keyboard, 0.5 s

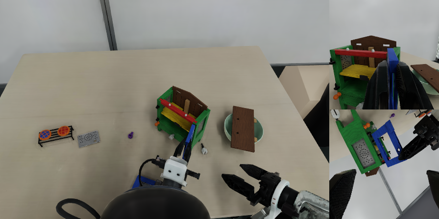R 183 490 209, -66 38 64, -74 -46 -49, 80. L 72 493 289, 35 -27 90, 93 0 -36, 9. Camera 671, 2 78 63, 100 -2 0

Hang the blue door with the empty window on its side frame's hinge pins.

L> f1 w1 x9
